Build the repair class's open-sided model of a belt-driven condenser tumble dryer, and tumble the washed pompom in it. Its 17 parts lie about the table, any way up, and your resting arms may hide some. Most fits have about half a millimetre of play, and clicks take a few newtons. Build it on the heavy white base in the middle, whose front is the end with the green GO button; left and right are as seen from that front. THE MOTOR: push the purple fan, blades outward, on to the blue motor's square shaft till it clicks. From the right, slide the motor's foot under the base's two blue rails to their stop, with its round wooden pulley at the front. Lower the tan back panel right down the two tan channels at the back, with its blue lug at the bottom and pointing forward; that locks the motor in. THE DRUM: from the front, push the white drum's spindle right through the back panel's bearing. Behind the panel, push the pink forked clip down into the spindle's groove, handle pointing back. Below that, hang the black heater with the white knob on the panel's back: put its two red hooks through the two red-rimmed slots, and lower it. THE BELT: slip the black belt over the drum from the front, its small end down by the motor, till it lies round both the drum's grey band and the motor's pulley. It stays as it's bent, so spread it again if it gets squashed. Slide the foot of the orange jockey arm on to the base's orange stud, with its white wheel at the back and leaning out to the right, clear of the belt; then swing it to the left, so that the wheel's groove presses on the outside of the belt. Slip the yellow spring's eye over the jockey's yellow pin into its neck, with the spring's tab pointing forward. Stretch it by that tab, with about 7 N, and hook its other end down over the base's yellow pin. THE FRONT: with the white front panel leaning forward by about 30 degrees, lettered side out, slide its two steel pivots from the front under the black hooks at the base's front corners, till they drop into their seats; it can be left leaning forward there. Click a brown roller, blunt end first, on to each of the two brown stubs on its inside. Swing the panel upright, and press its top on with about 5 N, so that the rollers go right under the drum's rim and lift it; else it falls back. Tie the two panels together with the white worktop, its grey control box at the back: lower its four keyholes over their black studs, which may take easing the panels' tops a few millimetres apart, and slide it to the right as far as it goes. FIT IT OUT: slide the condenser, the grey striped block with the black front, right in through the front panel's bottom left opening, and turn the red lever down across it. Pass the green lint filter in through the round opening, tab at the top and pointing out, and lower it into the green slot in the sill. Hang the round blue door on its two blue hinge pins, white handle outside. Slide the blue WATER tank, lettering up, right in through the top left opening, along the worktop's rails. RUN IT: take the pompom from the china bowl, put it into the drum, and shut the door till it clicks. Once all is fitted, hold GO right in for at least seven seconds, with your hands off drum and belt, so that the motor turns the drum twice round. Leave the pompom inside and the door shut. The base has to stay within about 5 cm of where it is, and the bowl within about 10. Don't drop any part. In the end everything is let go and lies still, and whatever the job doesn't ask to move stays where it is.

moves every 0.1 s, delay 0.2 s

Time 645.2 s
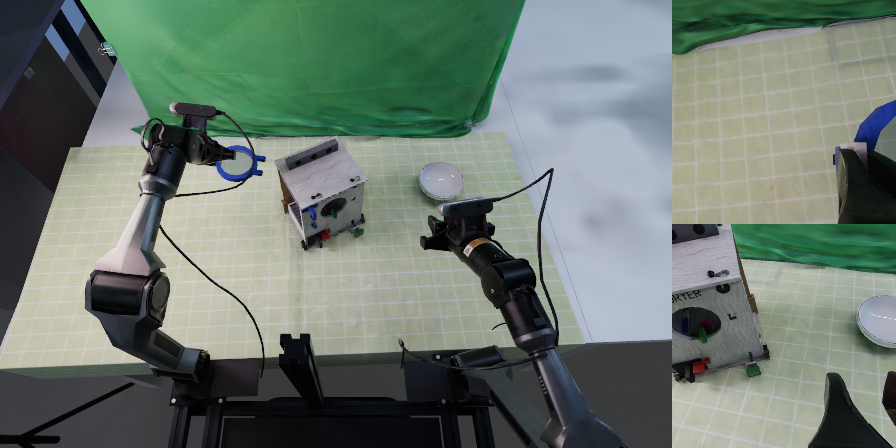C561 R551676348476555580597506525028 L429676387496582557599509494007

L515494463510493494495
L514500463509493493495
L513504463509493493495
L511512468506494494495
L509520472504496495495
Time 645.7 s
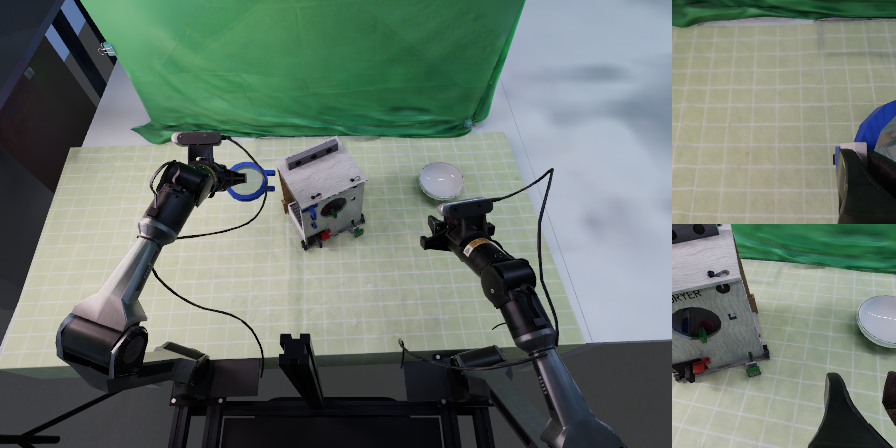C561 R551676348476555580597506525028 L436677370494578563600503505007

L508525475503497496495
L507530480500498498495
L506533485498498500495
L505536488497499501495
L504523493
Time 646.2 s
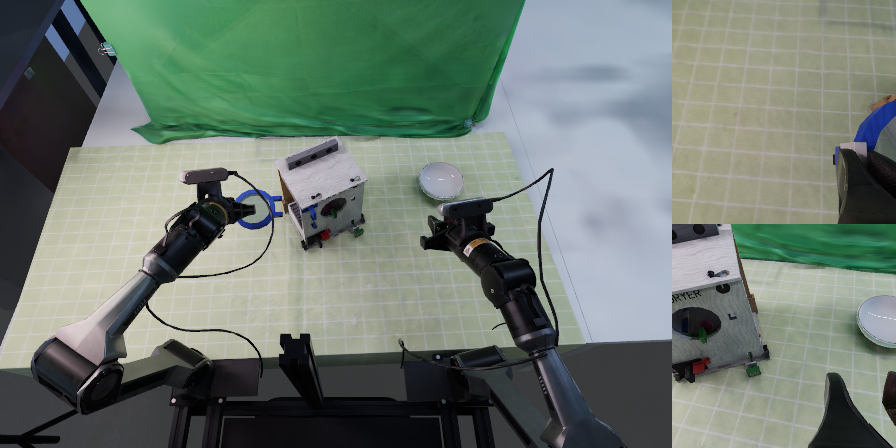C561 R551676348476555580597506525028 L439689358493579561599501511007

L502526495497500502495
L502532495495500503495
L501540493493500505495
L501529495495500503495
L500529497496500503495
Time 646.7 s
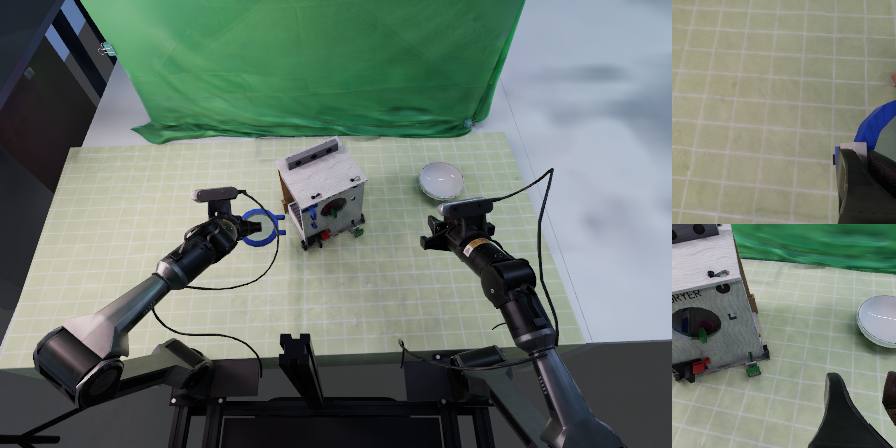C561 R551676348476555580597506525028 L439703354488583555599507512007

L500529498496501504495
L499531497495501504495
L499528498496501503495
L500523499
L500519500
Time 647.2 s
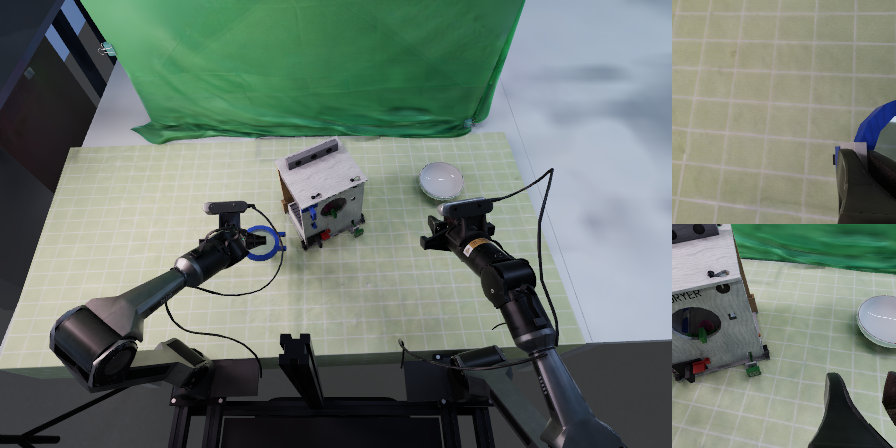C561 R551676348476555580597506525028 L439715352483586548598514511007

L501513501
L501510501
L501509501
L500510500
L500511500
